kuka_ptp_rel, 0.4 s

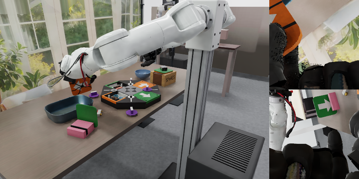R joints -35 -34 11 -100 -115 -5 -61, 355 -25 225, 36 54 -76, 51 -80 -33, 22, tips -6 -139 193, 4 -155 186, 0 -131 118, 8 -123 102, 20 -127 101. L joints 38 -22 -18 -81 42 -11 12, 550 328 181, 13 -25 -96, 95 -24 19, 4, tips -17 153 185, -6 151 173, -19 132 96, -3 134 89, 8 132 78. Camera -325 938 550, 56 -73 -38, -79 -61 0

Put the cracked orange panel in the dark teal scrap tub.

R: GRIP(24.8)
L: PTP_REL {A1 3.82, A2 -2.04, A3 0.47, A4 8.37, A5 4.15, A6 7.24, A7 12.74}
L: GRIP(0.0)
